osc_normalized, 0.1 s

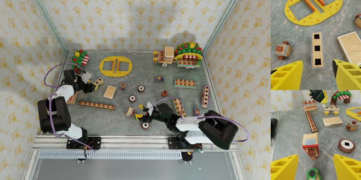R 170 -27 97, 35 88 -31, 92 -39 -6, 58. L 371 294 93, 59 -40 -70, -57 -82 0, 50. Camera -165 3 954, 49 -1 -87, 0 -100 1

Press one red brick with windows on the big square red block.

[-0.006, -0.001, -0.022, -0.011, 0.007, 0.000, -0.24, 0.000, 0.000, 0.000, 0.000, 0.000, 0.000, -0.08]
